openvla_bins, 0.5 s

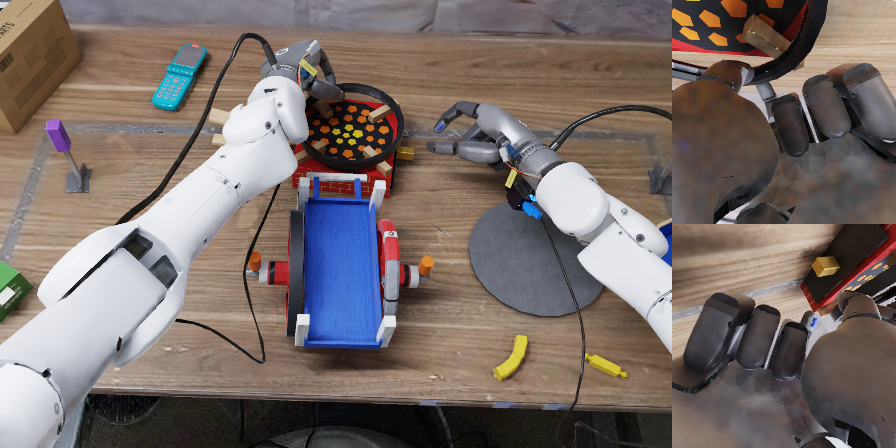R 156 -133 1022, -77 13 63, -40 66 -63, 29, tips -52 -141 238, -50 -180 238, -21 -141 139, -5 -146 136, 10 -155 126. L 1 -223 1080, 42 28 86, -47 -75 47, 7, tips -40 155 222, -42 170 222, -19 147 133, 3 148 132, 18 156 121. Camera 848, 1 -56 -83

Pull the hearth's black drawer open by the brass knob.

115 132 143 131 170 67 82 128 128 128 128 128 128 128 128 128 128 128 128 128 128 128 128 128 128 128 128 128 0 128 128 128 128 128 128 128 128 128 128 128 128 128 128 128
